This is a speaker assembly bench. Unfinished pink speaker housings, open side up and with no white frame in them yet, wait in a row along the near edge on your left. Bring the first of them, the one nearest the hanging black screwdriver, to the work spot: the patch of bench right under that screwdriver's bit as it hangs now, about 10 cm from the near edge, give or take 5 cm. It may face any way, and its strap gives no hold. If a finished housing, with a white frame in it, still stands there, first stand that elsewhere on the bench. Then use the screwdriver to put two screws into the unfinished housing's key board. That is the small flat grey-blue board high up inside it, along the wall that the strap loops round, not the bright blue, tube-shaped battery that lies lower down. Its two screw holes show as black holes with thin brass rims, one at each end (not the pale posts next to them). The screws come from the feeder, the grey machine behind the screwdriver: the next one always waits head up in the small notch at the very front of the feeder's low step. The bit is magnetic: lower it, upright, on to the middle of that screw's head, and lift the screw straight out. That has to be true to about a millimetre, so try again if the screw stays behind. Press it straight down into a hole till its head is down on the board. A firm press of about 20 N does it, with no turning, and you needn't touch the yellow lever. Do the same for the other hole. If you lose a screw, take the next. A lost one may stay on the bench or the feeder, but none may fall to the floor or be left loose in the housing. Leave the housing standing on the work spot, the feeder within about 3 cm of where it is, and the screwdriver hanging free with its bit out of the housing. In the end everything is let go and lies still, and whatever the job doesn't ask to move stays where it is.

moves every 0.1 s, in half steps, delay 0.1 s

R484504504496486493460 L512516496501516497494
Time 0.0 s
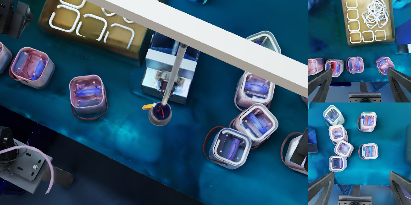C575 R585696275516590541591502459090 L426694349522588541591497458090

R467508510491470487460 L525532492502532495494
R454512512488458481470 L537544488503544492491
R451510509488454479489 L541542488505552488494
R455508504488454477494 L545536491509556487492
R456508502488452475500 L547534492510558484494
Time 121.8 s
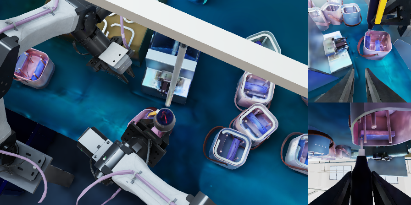C575 R507741296554558561426498567032 L486741326561559447436498423017

R494522492484500504490
R496522491487500504490
R496522491488500504490
R496520491490500503490
R496520491490500503490
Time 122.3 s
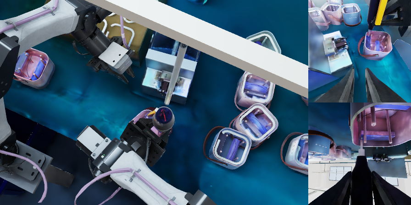C575 R506741296554559560426500567032 L486741326561559447436498423017

R496520491491500504490
R497520490491500504490
R497520490491500504490
R497520490491500504490
R497520490491500504490
R497520490491500504490
R501512497491502504490
R504506503492504506490
R505500506492506506490
R507494510496506504490
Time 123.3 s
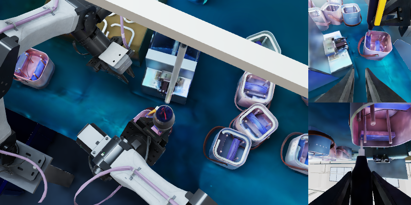C575 R507741297554561557427500568032 L486741326561559447436498423017

R507490510
R508484512
R504478509
R502474508503500496490
R501464506504500494490
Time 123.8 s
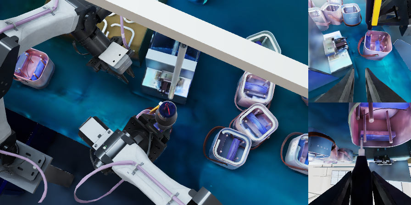C575 R507741298554565554429501570032 L486741326561559447436498423017

R498454505503498492490
R500430504505496493490
R501408506510494493490
R504404527514494493490
R506402544516494492490
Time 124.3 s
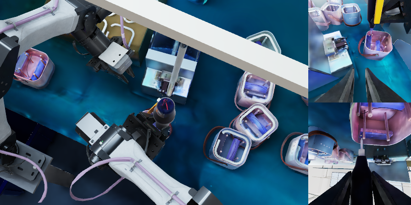C575 R506738297553568550428505570032 L486741326561559447436498423017

R508416565517494494490
R512434579518496491490
R514452560514496488490
R509464558514496488490
R504466556514494488490
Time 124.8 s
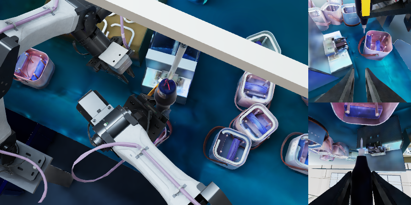C575 R506733307553568550428504569032 L486741326561559447436498423017

R501464560515494490490
R503462550518496491490
R504462545516496492490
R504460540516498492490
R504460543516498492490
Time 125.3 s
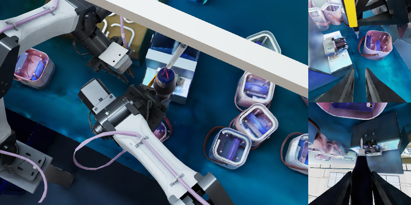C575 R506734313552568551427505568032 L486741326561559447436498423017

R504462540516498492490
R505462538516498492490
R505462538515498490490
R505462538516498492490
R505462533516498492490
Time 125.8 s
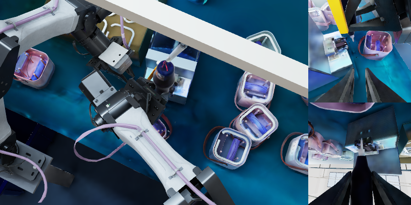C575 R506734317552568551427504568032 L486741326561559447436498423017

R506460526516498492490
R506460521516498492490
R504460521516498492490
R505460520516500492490
R505460520516500492490
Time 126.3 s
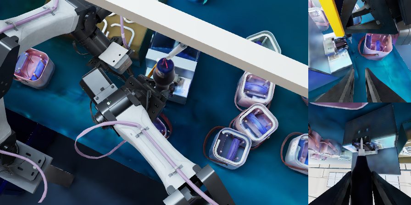C575 R506734318552568552427504568032 L486741326561559447436498423017

R507460519516500492490
R508462516513500491490
R508468512512502492490
R509474509510502493490
R509482504508502494490
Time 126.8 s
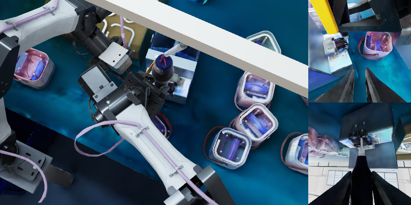C575 R506731321553564555426503567032 L486741326561559447436498423017

R506490499
R504494498
R503498496
R500500496
R500500496
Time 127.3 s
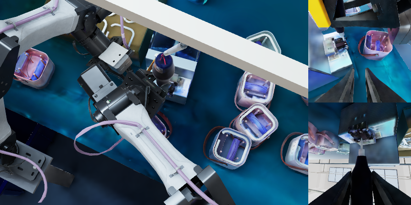C575 R506729321555562556427503568032 L486741326561559447436498423017

R500500496
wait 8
R500500500
R500502500
hold
R500504500
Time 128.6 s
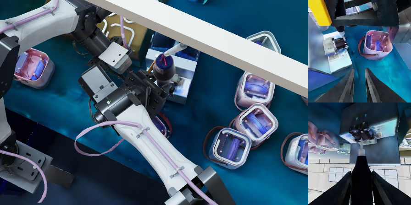C575 R507729321555562556427503568032 L486741326561559447436498423017

R500506500
R500506500
R498506501
R497508504
R497508504
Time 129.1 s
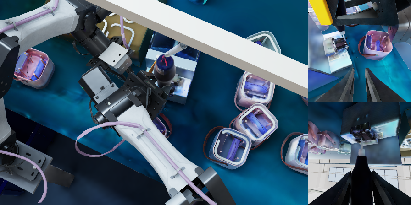C575 R507730320555562556427503568032 L486741326561559447436498423017

R497508504
R496510502
R498510501
R500510500
R500508500
R500506500
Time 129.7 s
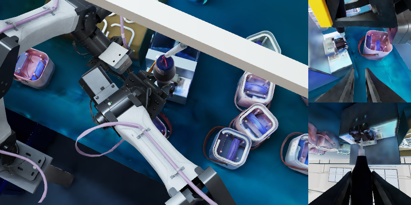C575 R507730320554562557427502568032 L486741326561559447436498423017

R500506500
R500506500
R500506500
R500506500
R500504500
R500504500
R500504500
R500504500
R500504500
R500504500
R500504500
R500506500
R500506500
R500506500
R500506500
R500508500
R500508500
R500508500
R500508500
R500508500
R500508500
R499506498
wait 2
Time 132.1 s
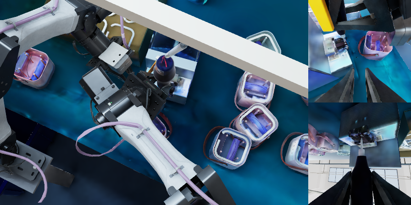C575 R507731321554562557427502568032 L486741326561559447436498423017

hold
hold
hold
R501502497
hold
R500502500
hold
R498500501
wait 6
R498502501
hold
R501502502
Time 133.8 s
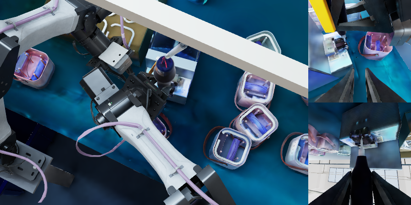C575 R507732320554562556427503568032 L486741326561559447436498423017

R501502502
R500504500
hold
hold
R502504499
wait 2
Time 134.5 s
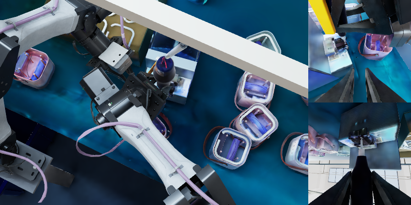C575 R507733321554562557427502568032 L486741326561559447436498423017

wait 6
R502502499
R502502499501500502490
hold
hold
hold
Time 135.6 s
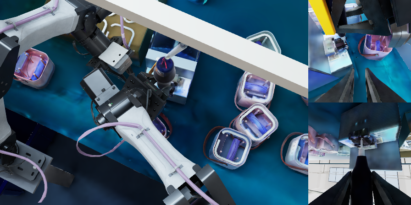C575 R507733321555562557427502568032 L486741326561559447436498423017

hold
hold
hold
hold
hold
